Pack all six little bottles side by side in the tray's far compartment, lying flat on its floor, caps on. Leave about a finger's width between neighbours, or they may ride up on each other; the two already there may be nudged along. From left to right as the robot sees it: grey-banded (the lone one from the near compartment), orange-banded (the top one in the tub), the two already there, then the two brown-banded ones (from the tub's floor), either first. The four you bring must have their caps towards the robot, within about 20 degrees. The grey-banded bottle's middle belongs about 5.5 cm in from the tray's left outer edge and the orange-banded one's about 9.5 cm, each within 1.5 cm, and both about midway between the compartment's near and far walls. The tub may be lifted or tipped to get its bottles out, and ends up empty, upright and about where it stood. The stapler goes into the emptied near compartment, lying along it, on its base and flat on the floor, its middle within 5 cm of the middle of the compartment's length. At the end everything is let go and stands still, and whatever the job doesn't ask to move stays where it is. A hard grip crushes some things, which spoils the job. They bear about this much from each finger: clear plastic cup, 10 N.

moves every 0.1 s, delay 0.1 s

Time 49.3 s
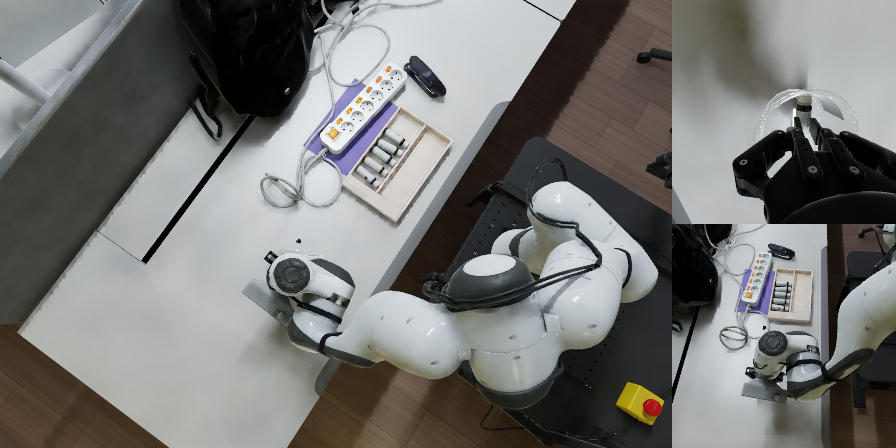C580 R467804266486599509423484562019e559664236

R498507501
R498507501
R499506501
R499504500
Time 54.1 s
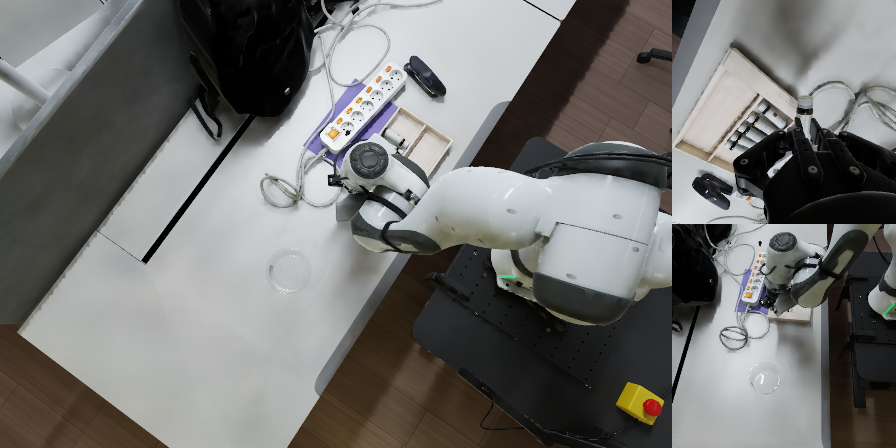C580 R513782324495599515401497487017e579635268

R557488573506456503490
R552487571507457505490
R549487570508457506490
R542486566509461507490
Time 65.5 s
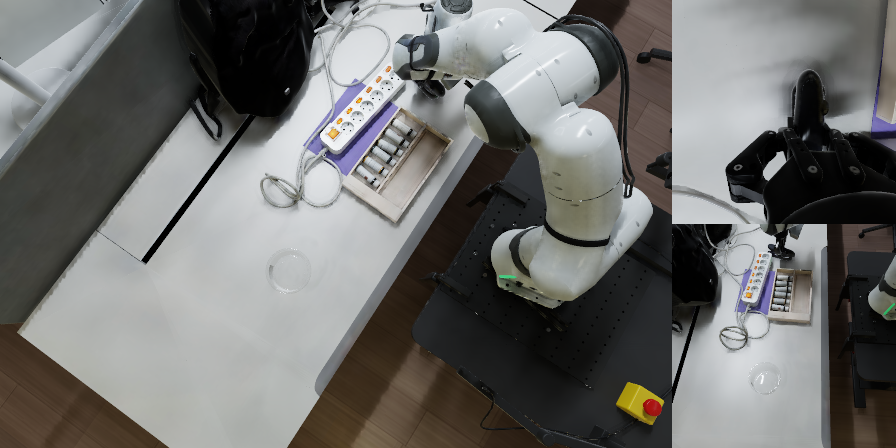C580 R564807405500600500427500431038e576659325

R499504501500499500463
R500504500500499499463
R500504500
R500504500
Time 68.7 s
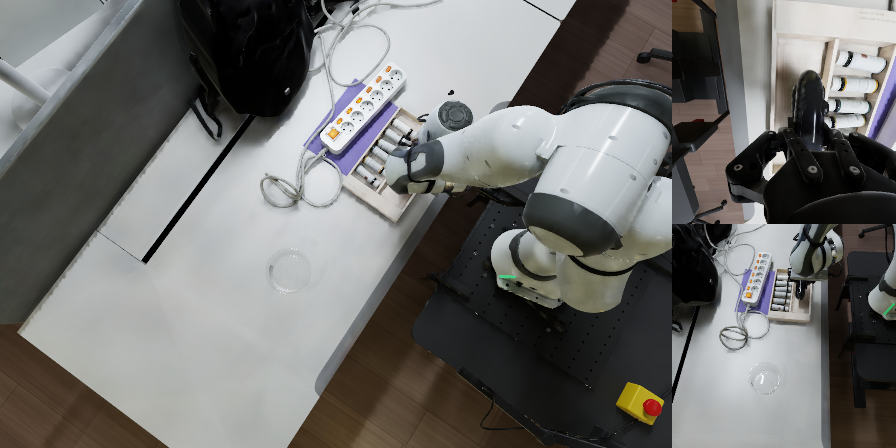C580 R554796338495600503417494556038e580635286

R505497504503504500490
R503495504503503501490
R502494503503502501490
R502494502503502501490
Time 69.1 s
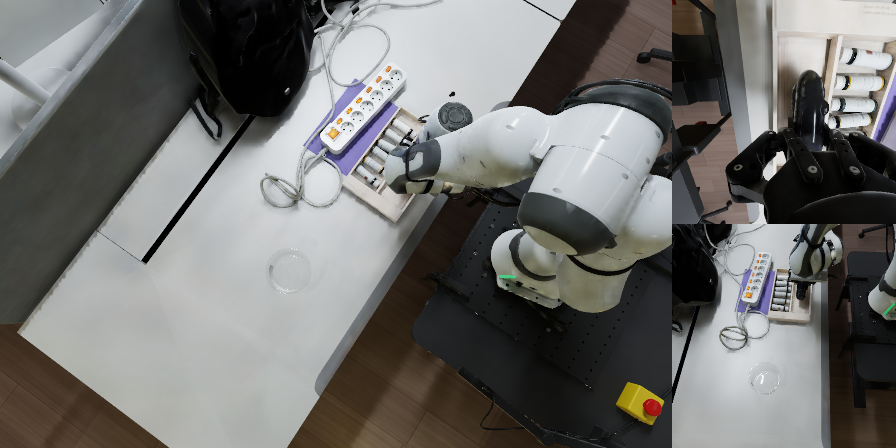C580 R555797338495600503418495557038e579636286

R503495501
R503495499
R503496497
R501496496
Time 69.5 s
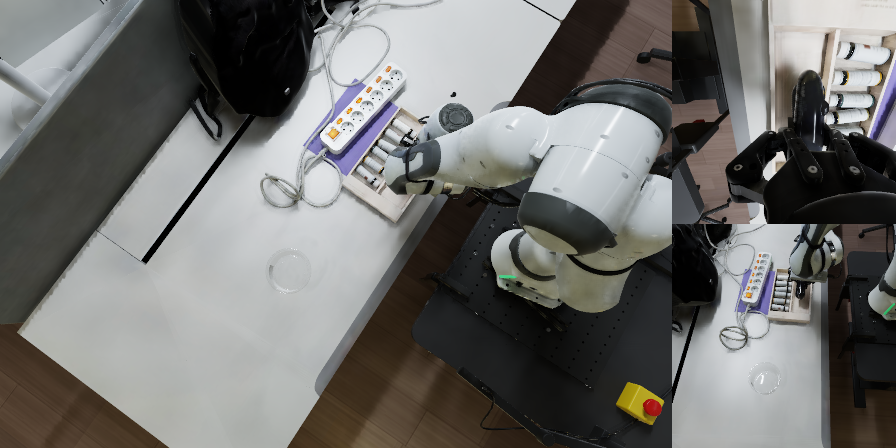C580 R555796339496600506419493558038e579636286

R500496496
R499497497
R499498499
hold
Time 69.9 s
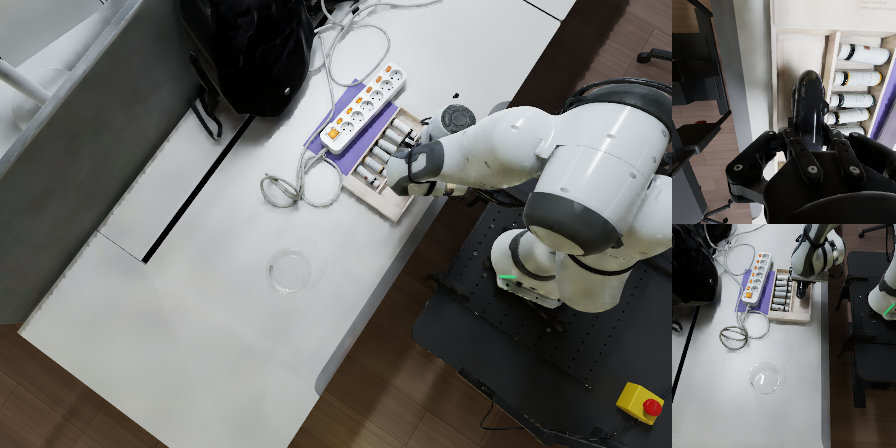C580 R555796338495600506420492559038e581635286

hold
hold
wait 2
R499506499499499499490
R498511498498499498490
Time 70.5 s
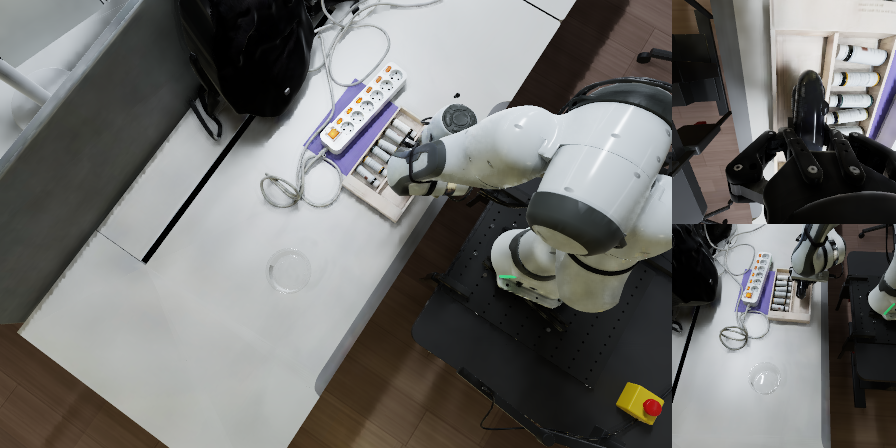C580 R555795338494600506420492559038e581635286

R498518498497500497490
R499524500496500496490
R499528501496500495490
R499529503496499495490
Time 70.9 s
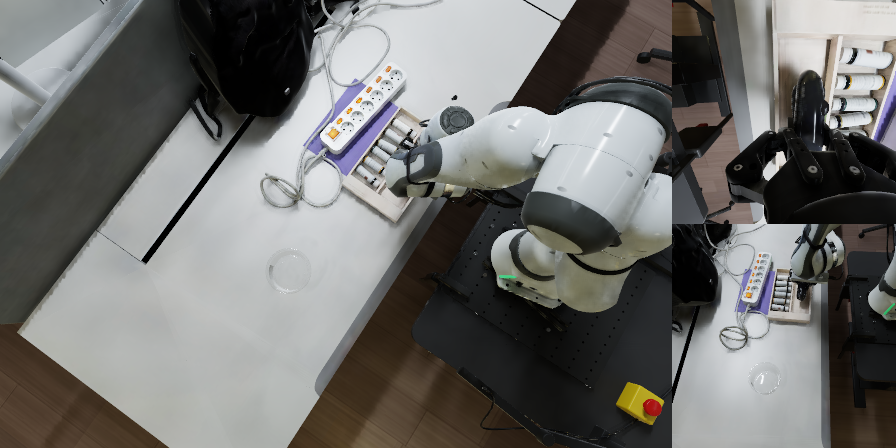C580 R555797337496600504420494559038e579636287

R499526503496499496490
R498523503496499497490
R498518503497499498490
R497514502497499499490
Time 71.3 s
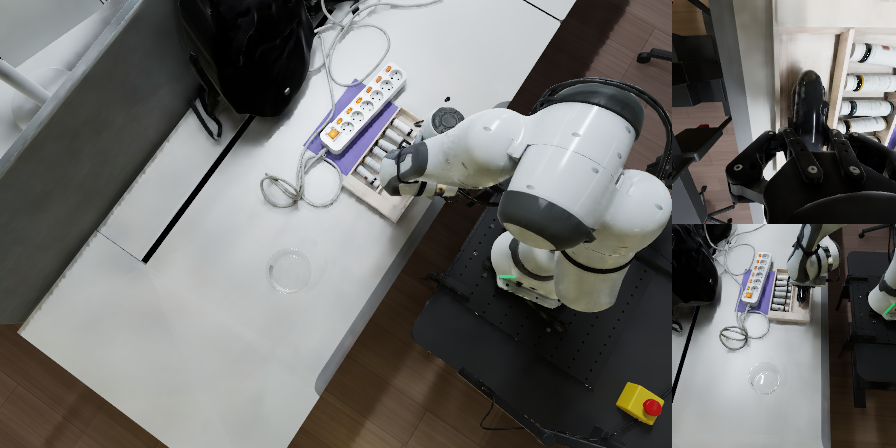C580 R555802337499600503420498560038e574639288

R497511501498499499514
R497509501497499499510
R498508500498499499510
R498508500
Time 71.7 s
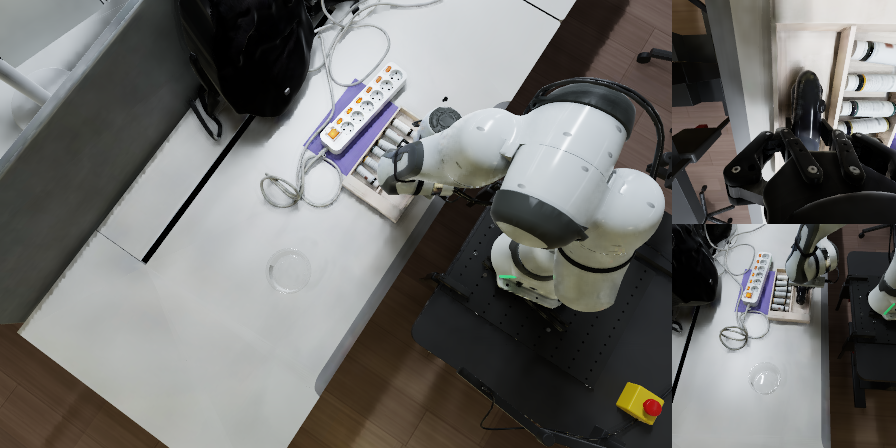C580 R555803338499600502420498560046e572641289

R501508500
R502508500
R503506501
R502503501
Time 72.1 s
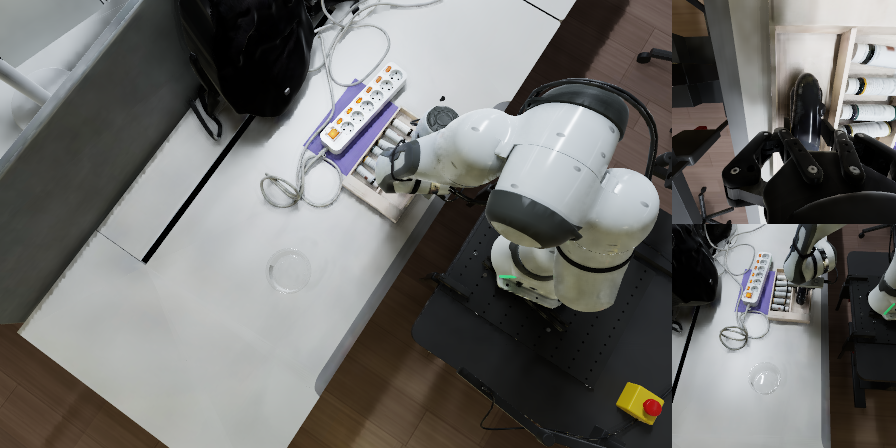C580 R554805337500600500419500559048e571642289

hold
hold
R499498499
R499498498
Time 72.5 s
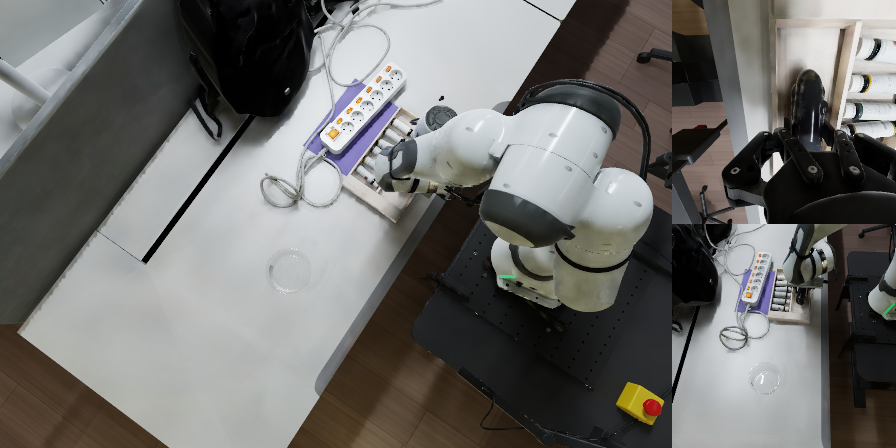C580 R555806338501600500419500559048e569643289

R499498498
R500498499
R500498499
R500498499
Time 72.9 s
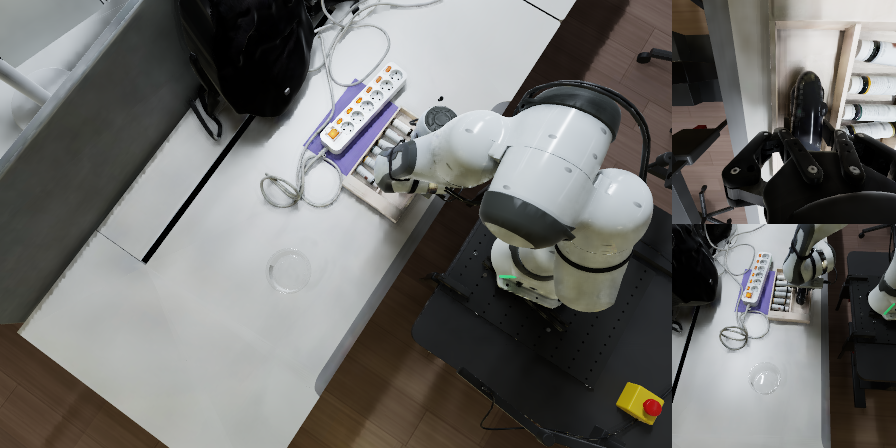C580 R555806338501600501419500559048e569643289

R500498499
R500498499
R500494499
R500490499500500502500
R500474498501500503500
R500459497503500504500
R500444496504500506500
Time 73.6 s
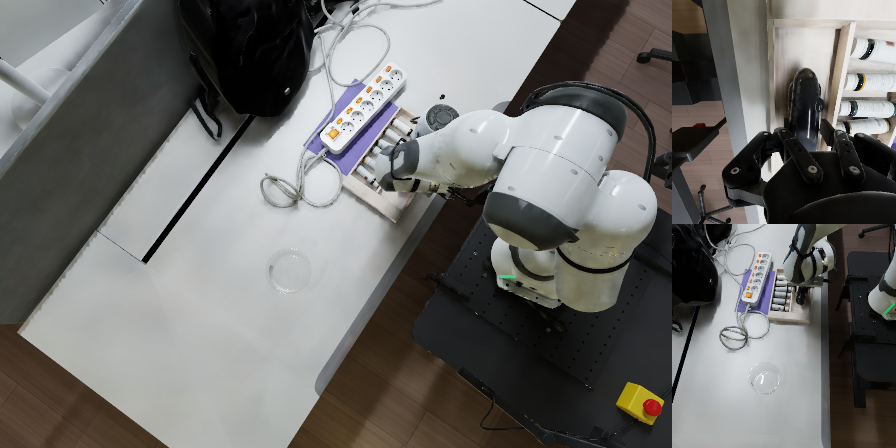C580 R555803339500600502419499558048e572641288

R499435491504501507500
R497433487504502509500
R497434484503502510500e659469523
R498444483503502509540e645479523
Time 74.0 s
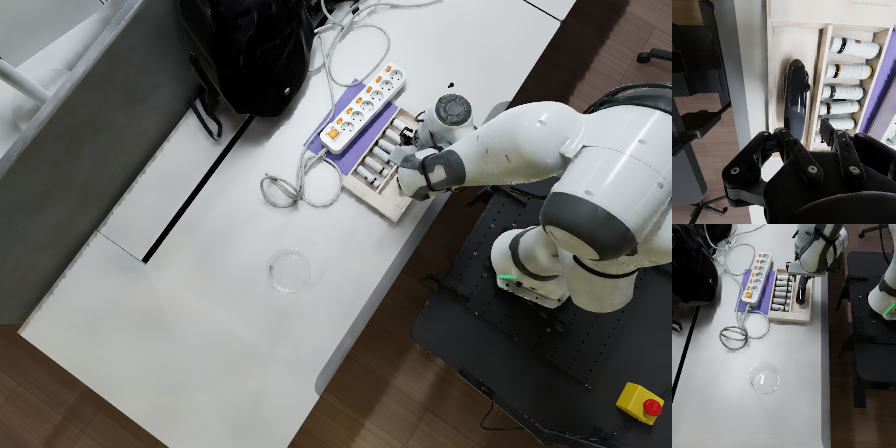C580 R555789342498600507418495557048e588632284

R499449486503503509540e632486517
R501456490504503508539e613492511
R503463494504503507528e593496506
R504470497504503507519e572498502
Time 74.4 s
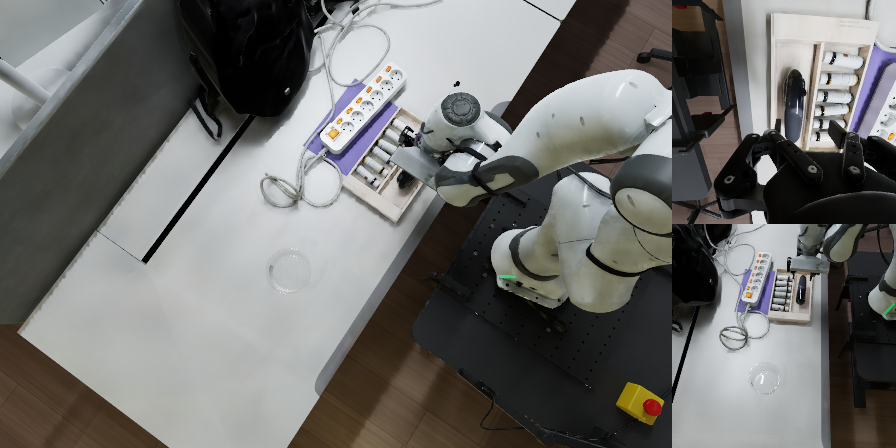C580 R554782338495600507418492556074e608627289

R502479498502503506509
R500488498501503504500
R499494499
R499497500
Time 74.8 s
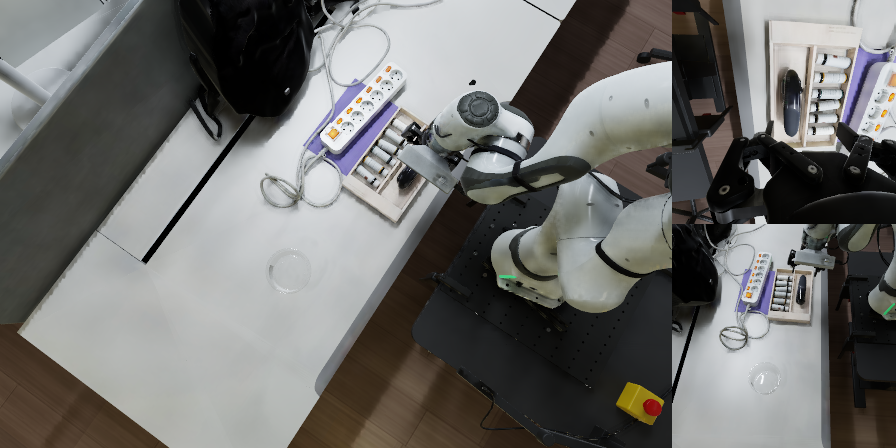C580 R554776338490599508419487557088e623627289

R500498501
R500498501
R500498501
hold
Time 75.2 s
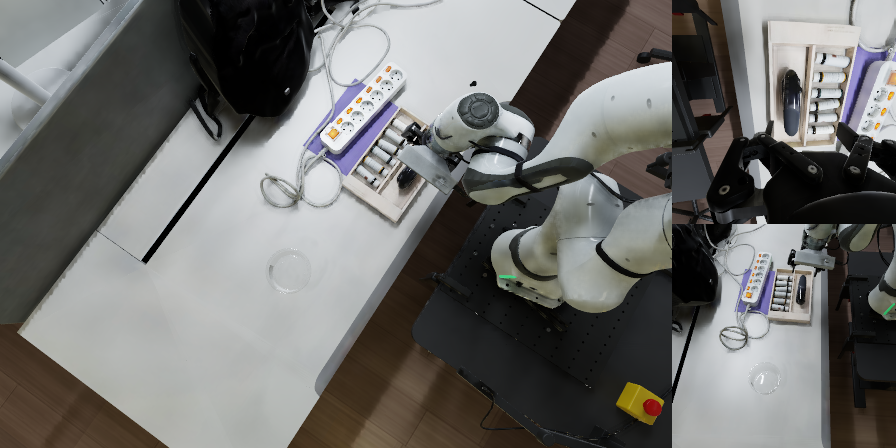C580 R554776338490599509420487558088e623627289

hold
hold
hold
hold
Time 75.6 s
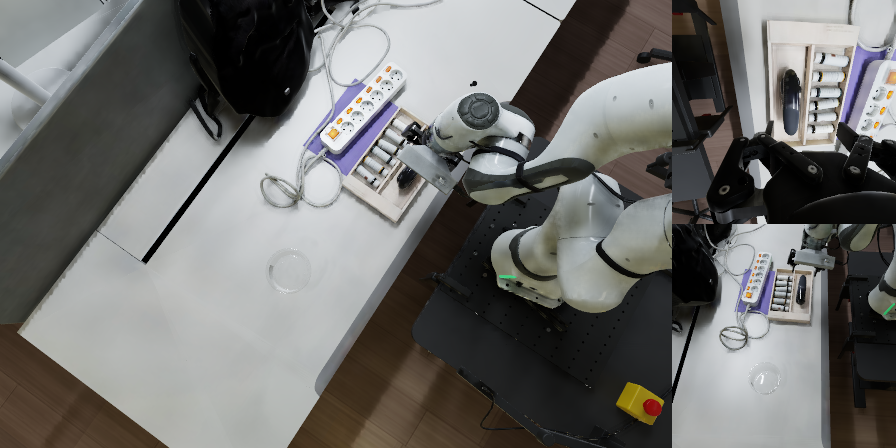C580 R554775338490599510420486559088e624627289

hold
hold
hold
hold
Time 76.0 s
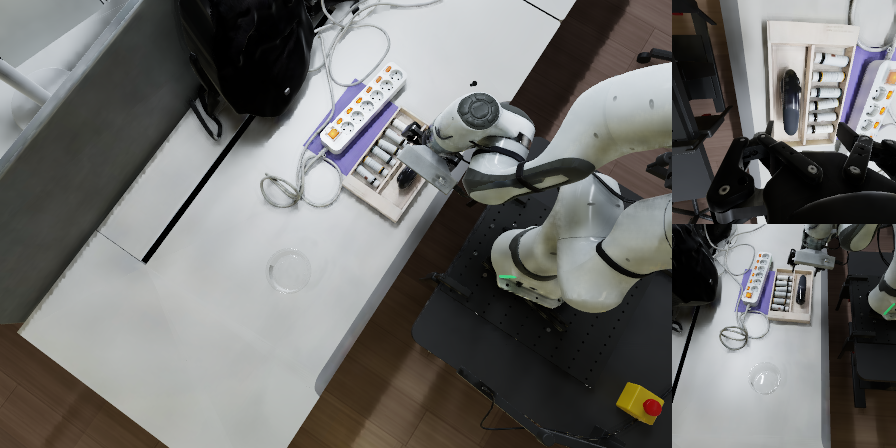C580 R554775338490599510420486559088e624627289

hold
hold
hold
hold
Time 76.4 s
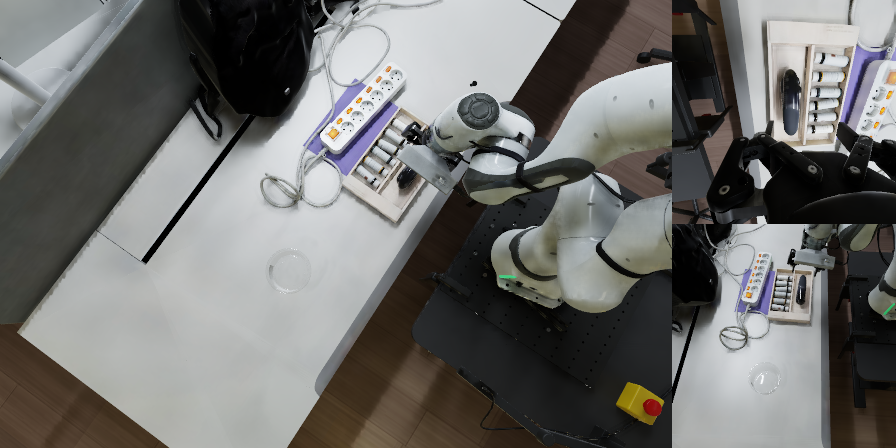C580 R554775338490599510420486559088e624627289

hold
hold
hold
hold
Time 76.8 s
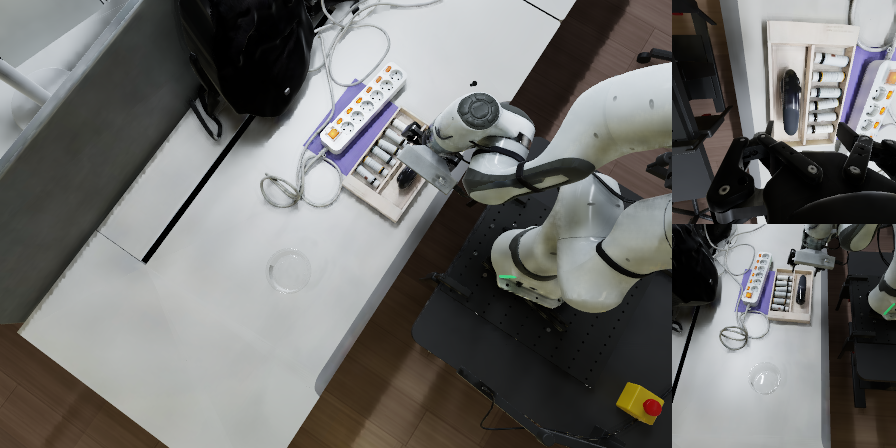C580 R554775338490599510420486559088e624627289

done
